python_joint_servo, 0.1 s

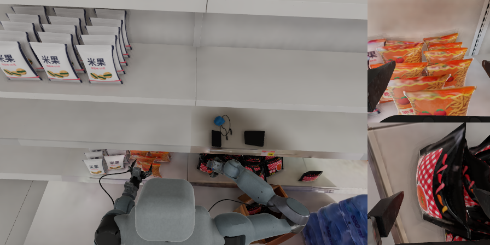R joints -26 23 -35 107 15 -32 -30, 448 -232 249, 37 28 -89, 92 -24 31, 89. L joints 102 -73 -32 -129 -13 13 2, 413 199 385, 95 -17 -27, -18 -98 1, 101. Camera -82 -36 1602, 55 0 -84, 4 -100 2
right.servo_j([-0.456, 0.404, -0.617, 1.863, 0.262, -0.567, -0.527])
right.gripper.move(0.089)
left.servo_j([1.787, -1.279, -0.553, -2.247, -0.233, 0.220, 0.027])
left.gripper.move(0.101)

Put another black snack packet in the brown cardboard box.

right.servo_j([-0.441, 0.434, -0.620, 1.785, 0.252, -0.521, -0.560])
right.gripper.move(0.082)
